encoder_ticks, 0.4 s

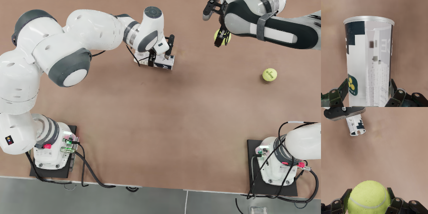R joints 13 -5 25 -122 0 118 -29, 419 -204 289, 2 -3 -100, 92 -38 3, 66. L joints -60 36 15 -108 -15 142 63, 446 89 33, 0 1 -100, -99 12 0, 75. Camera -160 24 1071, 31 1 -95, 7 -100 1
2192,1995,2327,664,2051,3388,1721,66,1361,2453,2219,818,1879,3666,2763,75

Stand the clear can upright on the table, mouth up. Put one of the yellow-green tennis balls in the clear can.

2192,1995,2327,664,2051,3388,1721,27,1361,2449,2220,827,1881,3654,2761,34
